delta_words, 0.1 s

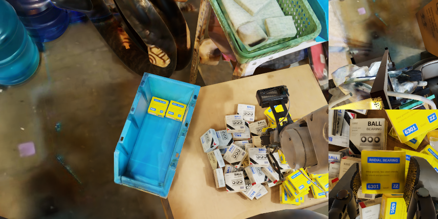R 280 942 290, -2 92 38, 98 -6 20, 50. L -375 542 183, -1 83 56, 100 3 -3, 121. Camera 1016, 0 94 35, 100 0 0

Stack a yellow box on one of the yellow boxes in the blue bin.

R up 7 tipaway 0 close 42
